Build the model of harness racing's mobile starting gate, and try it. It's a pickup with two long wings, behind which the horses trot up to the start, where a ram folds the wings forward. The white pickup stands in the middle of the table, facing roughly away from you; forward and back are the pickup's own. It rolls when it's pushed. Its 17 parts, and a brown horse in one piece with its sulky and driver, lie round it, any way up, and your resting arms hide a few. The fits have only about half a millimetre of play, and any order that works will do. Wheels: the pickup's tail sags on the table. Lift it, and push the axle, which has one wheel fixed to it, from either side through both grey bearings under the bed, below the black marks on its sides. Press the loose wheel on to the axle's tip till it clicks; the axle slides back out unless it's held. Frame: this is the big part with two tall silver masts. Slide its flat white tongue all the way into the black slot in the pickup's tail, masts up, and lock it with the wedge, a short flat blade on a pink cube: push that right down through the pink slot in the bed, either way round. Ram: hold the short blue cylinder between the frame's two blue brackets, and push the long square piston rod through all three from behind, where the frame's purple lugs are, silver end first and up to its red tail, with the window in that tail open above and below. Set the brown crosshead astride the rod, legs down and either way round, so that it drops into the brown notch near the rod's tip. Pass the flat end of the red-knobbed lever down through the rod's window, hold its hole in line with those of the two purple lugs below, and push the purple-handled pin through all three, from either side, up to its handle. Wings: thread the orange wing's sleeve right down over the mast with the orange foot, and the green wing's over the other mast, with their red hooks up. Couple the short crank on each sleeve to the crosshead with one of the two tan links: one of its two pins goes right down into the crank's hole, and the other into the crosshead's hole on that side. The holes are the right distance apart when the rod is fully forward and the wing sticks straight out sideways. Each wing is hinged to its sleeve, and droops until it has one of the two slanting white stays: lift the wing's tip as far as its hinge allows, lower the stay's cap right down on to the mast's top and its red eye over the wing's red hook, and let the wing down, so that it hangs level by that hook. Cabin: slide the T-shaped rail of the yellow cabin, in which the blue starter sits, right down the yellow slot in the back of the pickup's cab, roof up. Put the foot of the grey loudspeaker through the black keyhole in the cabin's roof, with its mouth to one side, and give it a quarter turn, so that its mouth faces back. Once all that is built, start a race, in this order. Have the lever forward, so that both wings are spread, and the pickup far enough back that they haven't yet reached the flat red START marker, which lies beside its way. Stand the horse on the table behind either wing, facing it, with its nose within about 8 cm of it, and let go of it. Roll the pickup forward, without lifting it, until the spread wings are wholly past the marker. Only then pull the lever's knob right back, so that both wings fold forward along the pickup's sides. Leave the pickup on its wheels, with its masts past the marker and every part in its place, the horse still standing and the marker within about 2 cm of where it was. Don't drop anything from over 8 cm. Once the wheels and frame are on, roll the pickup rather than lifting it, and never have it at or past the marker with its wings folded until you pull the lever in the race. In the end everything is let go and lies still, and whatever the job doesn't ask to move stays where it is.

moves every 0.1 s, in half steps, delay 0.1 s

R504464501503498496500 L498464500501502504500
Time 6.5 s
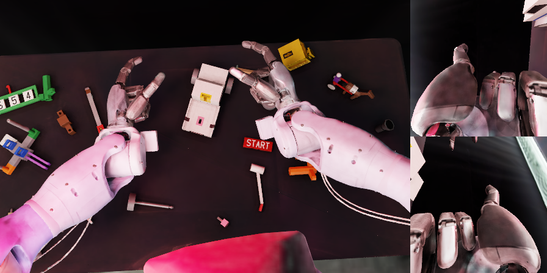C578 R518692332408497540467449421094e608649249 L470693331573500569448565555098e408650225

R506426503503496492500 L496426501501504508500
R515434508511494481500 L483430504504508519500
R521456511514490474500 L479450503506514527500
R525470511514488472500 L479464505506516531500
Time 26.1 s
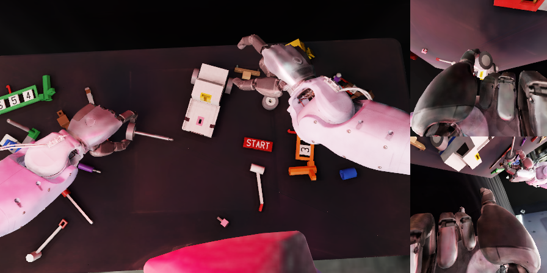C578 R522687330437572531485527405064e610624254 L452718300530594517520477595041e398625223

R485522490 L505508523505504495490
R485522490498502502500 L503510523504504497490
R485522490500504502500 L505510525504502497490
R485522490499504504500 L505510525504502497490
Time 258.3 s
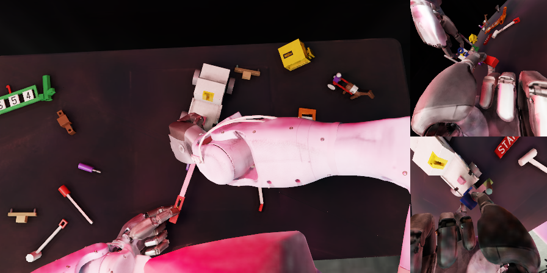C578 R495708297512586549598498479023e577618269 L483719254591503542498600497010e392644192

Re492492501
hold
hold
hold
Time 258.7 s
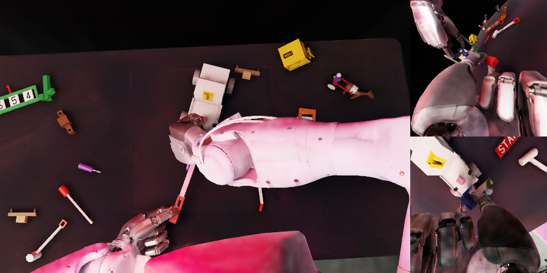C578 R495708297512586549598498480023e576617269 L483719254591503542498600497010e392644192

R500504500498498498490
R500506500499498494490
R500504500
R500504500
R500506500
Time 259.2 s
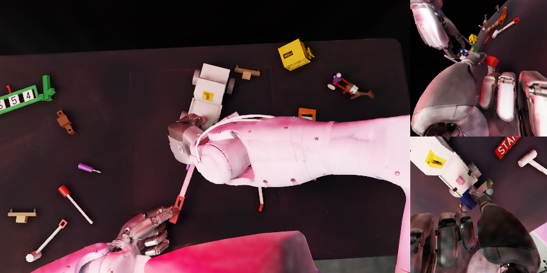C578 R495709297514586549598495480023e575617269 L483719254591503542498600497010e392644192

R500506500
R500504500
R500504500
R500504500
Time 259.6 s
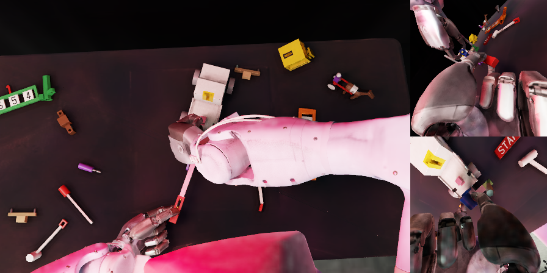C578 R495710297514586549598495480023e574617269 L483719254591503542498600497010e392644192

R500504500
R498504500
R498506500
R500506500
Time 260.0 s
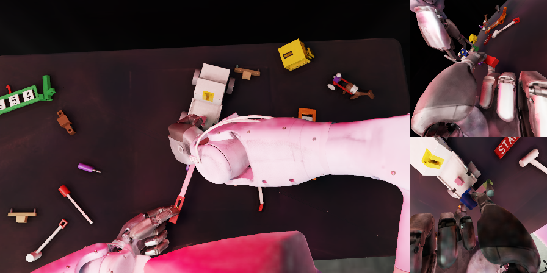C578 R495711297514586549598495480023e574618269 L483719254591503542498600497010e392644192

R500508500
R500508500
R500504500
R500504500
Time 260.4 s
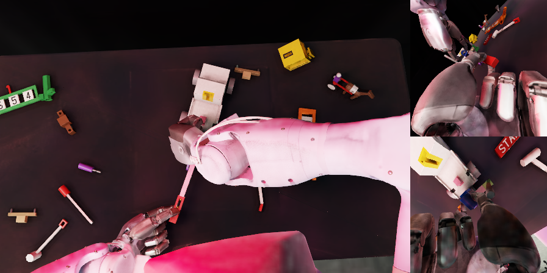C578 R495713297514586549598495480023e574619269 L483719254591503542498600497010e392644192

R500506500
R500508500
R498508500
R498504500e490494501
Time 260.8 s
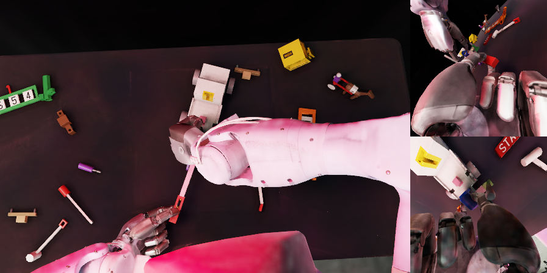C578 R495714297514586549598495480023e573619269 L483719254591503542498600497010e392644192

R500504500e492494501
R500506500
R500508500
R498508500
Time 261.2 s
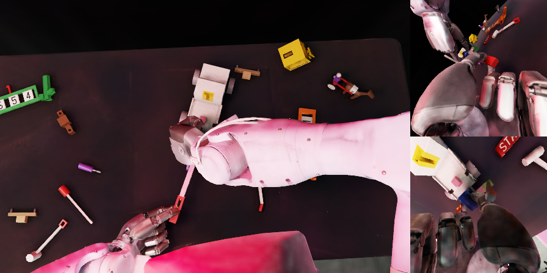C578 R495715297514586549598495480023e572619269 L483719254591503542498600497010e392644192

R498504500
R500504500
R500506500
hold
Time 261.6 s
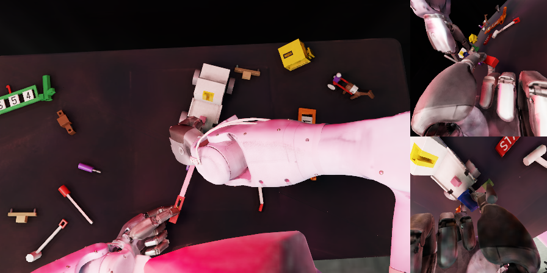C578 R495716297514586549598495480023e572620269 L483719254591503542498600497010e392644192

hold
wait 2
L500500500498496502492
L502498500497492504492
L500496498497490504492
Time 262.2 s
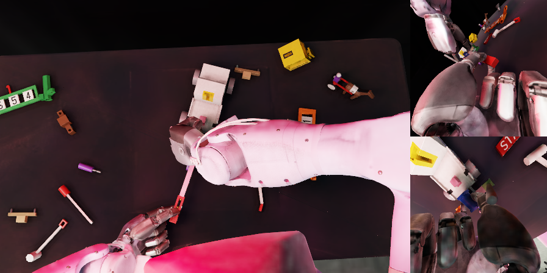C578 R495716297514586549598495480023e572620269 L483719254590504544498600496010e392644192

L500496498496488501492
L500498498498492502492
hold
hold
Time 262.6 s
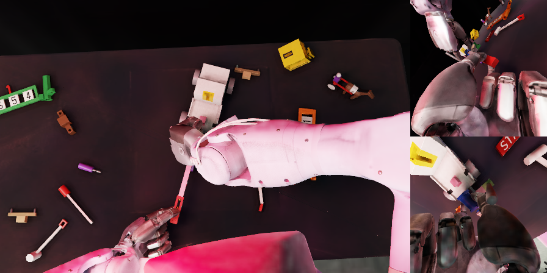C578 R495716297514586549598495480023e572620269 L483718254587505549497600495010e392644191

hold
hold
R500498500500500502490
R498498500499500506490
hold
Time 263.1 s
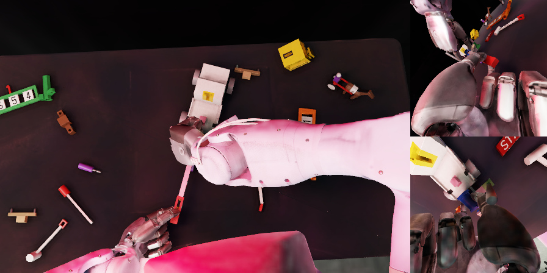C578 R495716297513586549598496480023e572620269 L483718254587506549497600495010e392644191

hold
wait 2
L499500504
L501500506
L501498506
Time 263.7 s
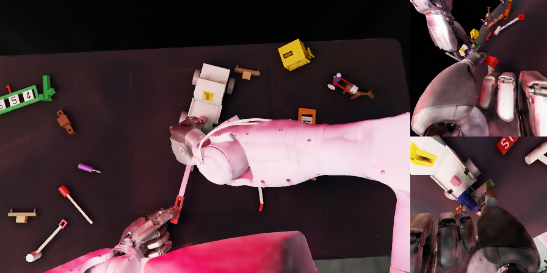C578 R495716297512587549598497480023e573620269 L483718254587506550497600495010e392644192

L501498504
L501500504
L501500504
L501500504
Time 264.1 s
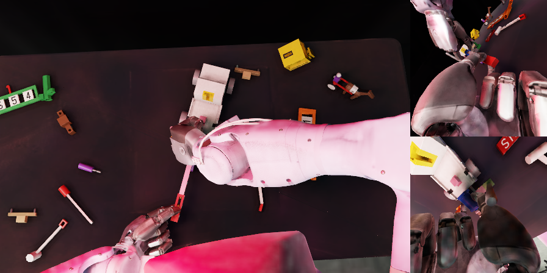C578 R495716297512587549598497480023e573620269 L483718255587506550497600495010e392645192

L501500504
L501500504
L501500506
L501500506
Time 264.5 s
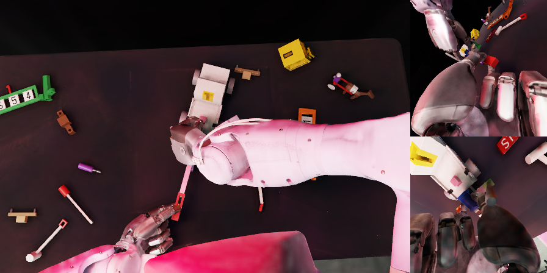C578 R495716297512586549598497480023e573620269 L483718256587506550497600495010e392645192

L500500500
L500500500
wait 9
L499498504
L499498504
L499500506
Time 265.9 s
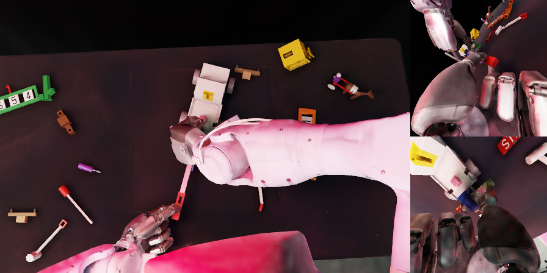C578 R495716298512586549598498480023e573620269 L483718256587506549496600494010e393645193

L501500506
L501498506
L500500500
R499502496
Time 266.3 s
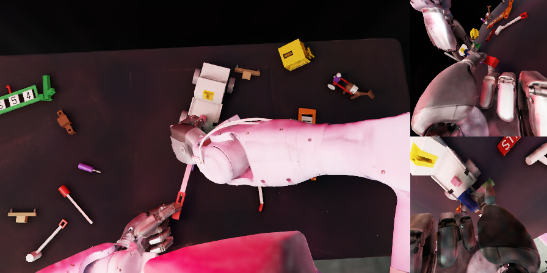C578 R495716298512586549598498480023e573620269 L484718256587506549496600494010e393645193

R499502496
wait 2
L500498500
L499496496
L498498498
L499498496
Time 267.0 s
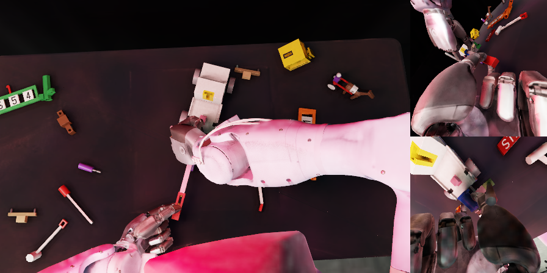C578 R495716298512586549598498480023e573620269 L483718256587506550496600494010e393645193

L499498494
L499498496500502502492
hold
hold
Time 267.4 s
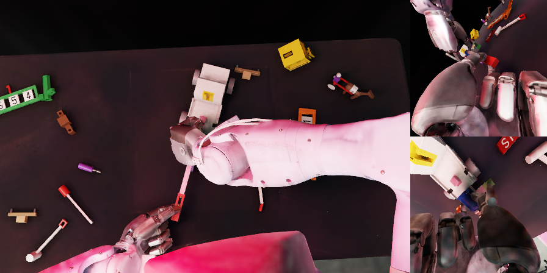C578 R495716297512587549598498480023e573621269 L483718255587506549496600495010e392645192

hold
hold
hold
R500498500
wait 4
L500502500497500494492
L500502500492500487492
L500500502490500485492
L500500502490500487492
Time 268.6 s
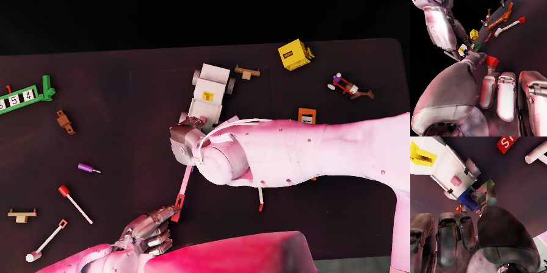C578 R495716297512587549598497480023e573620269 L483718255587503549502600491010e392644192

L499500504495500491492
L501500504
L503498504
L501498506
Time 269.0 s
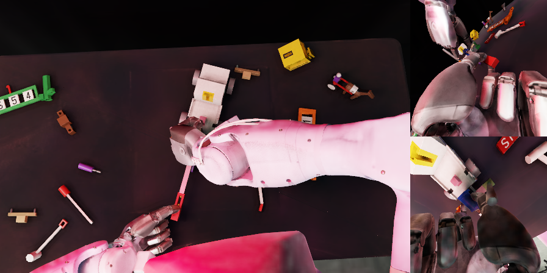C578 R495716297512587549598497480023e573620269 L483718256588500548507599488010e392644192

L501500506
L501500504
L501500504
L501500504
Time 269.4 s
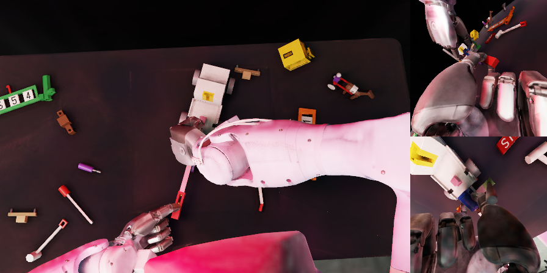C578 R495716297512586549598497480023e573620269 L483718257588500548507599488010e392645193

L501500506
L500500500
L500500500
hold
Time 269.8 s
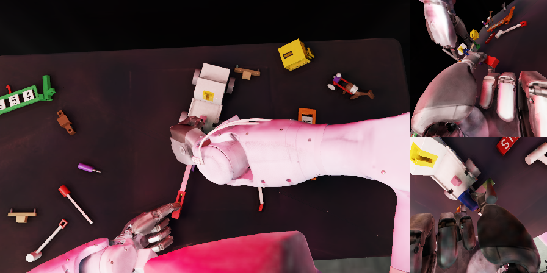C578 R495716297512586549598497480023e573620269 L483718257588500548507599487010e393645193

hold
hold
hold
R498502498
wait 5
L500498500
L500498502
L499498506
L501498506
L501498506
L501498508
L503498510
R499502496 L500500500
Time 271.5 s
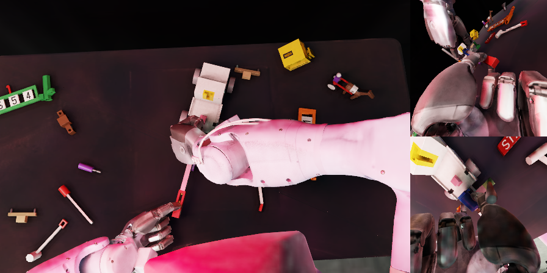C578 R495716298513586549598497480023e573620269 L484719257588500548507599487010e393645193

R499502494 L500500500
R499502494
R499502496
R499502496
R499502496 L498496500
R499502496 L498496498
R499502496
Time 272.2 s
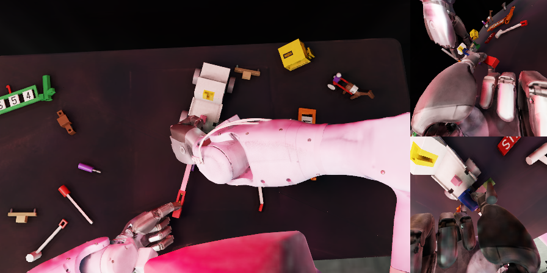C578 R495716298512586549598498480023e573620269 L484719257588500548507599487010e393645193

R501502496 L498496498
L497496496
L496496497
hold
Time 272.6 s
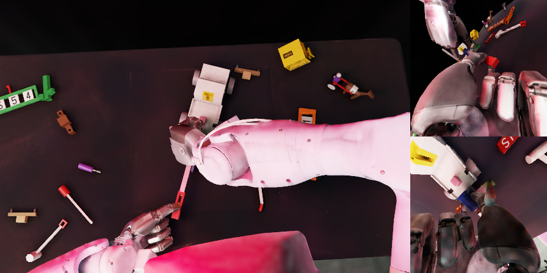C578 R495716297512587549598498480023e573621269 L483718257587500548507599487010e392645193

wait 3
R500498500
R500496500498500502490
hold
hold
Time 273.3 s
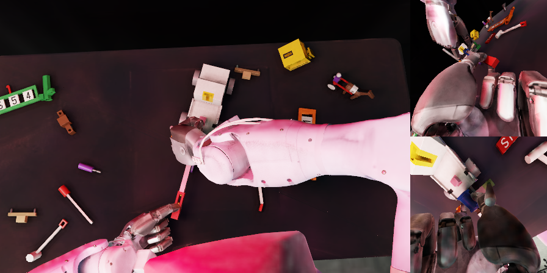C578 R495716297512587548598498480023e573620269 L483718256587500548507599487010e392645193

hold
hold
L500500500499500496492
L500498500497502492492
L500498500495502491492
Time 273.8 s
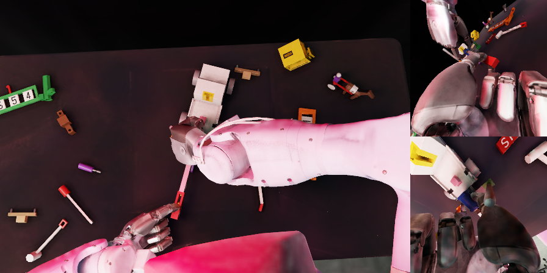C578 R495716297511587548598498480023e573620269 L483718257588499548509599487010e392645193

L500496502497502490492
L501498504499500494492
L501498504
L501498504
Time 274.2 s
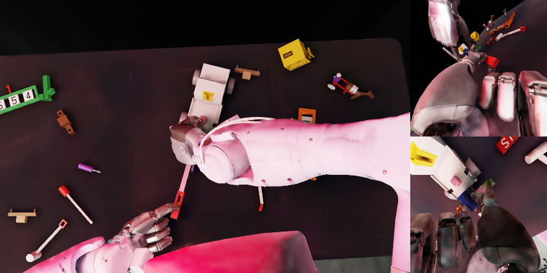C578 R495716297511587548598498480023e573620269 L483718257588495548513598485010e392645193

L501500506
L501500506
R499502496 L500500500
R499502496
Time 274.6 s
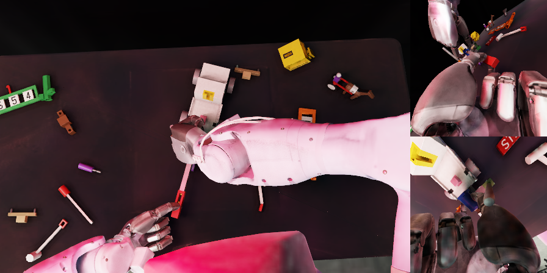C578 R495716298512587548598498480023e573620269 L483718257588495548513598485010e392645193

R499502496
R499502496
R499502496 L500500498
R499502496 L499500496
L499500496
hold
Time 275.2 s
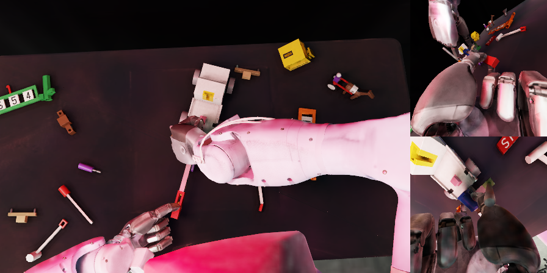C578 R495716297511587548598498480023e573620269 L483718257588495548513598485010e392645193

hold
hold
hold
L500500498501500494492
L502500498503500490492
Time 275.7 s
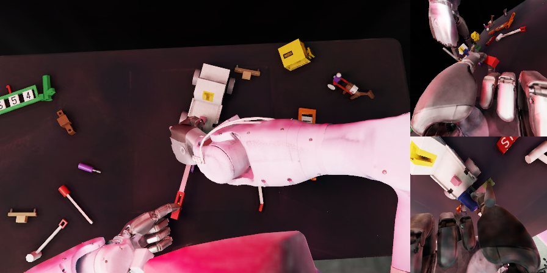C578 R495716297511587548598498480023e573620269 L483718256588494548514598485010e392645193

L504498501504500488492
L504496501504500488492
L504498501501500492492
L502498502
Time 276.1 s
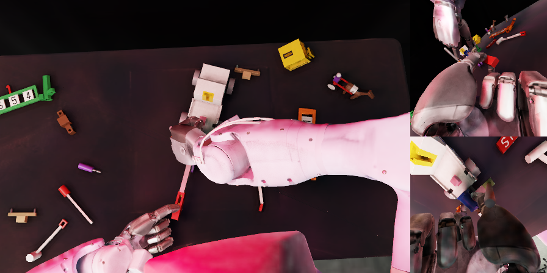C578 R495716297511587548598498480023e573620269 L483718256587488548521597487010e393646193

L501498504
L501498504
L501498506
L501498506
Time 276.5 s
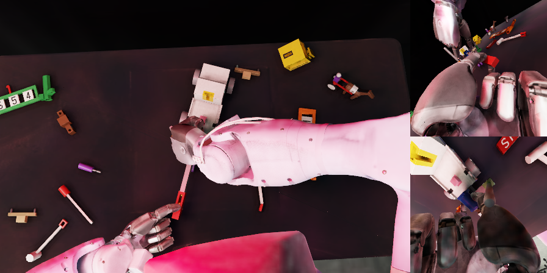C578 R495716297511587548598498480023e573620269 L484717256587487548521597487010e393646193

L500500500
hold
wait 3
L498500498
L499498496
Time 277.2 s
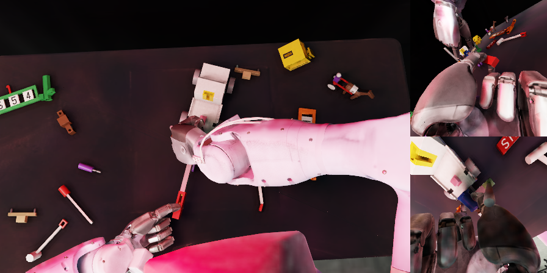C578 R495716297512587548598498480023e573620269 L484717257587487548522597487010e393646193

hold
L499500496
L497500494
L499500496
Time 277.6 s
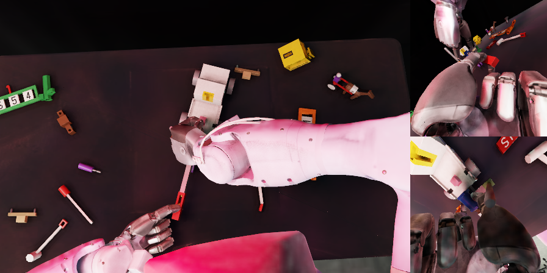C578 R495716297511587548598498481023e573620269 L483717256587487548522597487010e393646193

L499500496
L499500494
L499500494
L499502496
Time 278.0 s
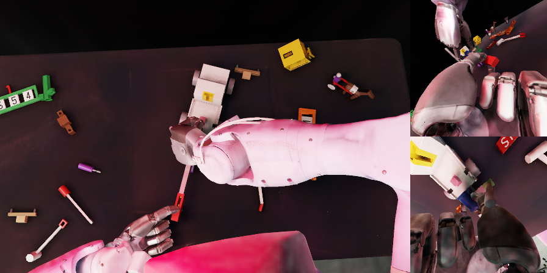C578 R495716297511587548598498480023e573620269 L483717255587486548522597487010e393646192

L498502498
hold
L501502496
L501502496
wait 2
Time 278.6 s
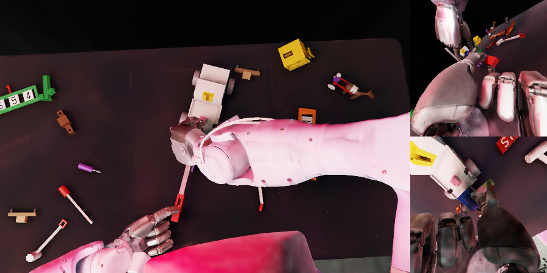C578 R495716297511587548598498480023e573620269 L483717255587486548522597487010e393645192

hold
hold
R502498500
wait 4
L500502500499502492492
L502502500498502486492
L504502501498502484492
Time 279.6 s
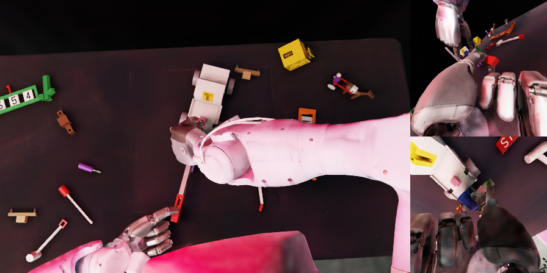C578 R495716297511587548598498480023e573620269 L483717255587483547526596487010e393646192

L504502499498502482492
L502502500497500490492
L501500504
L501500506
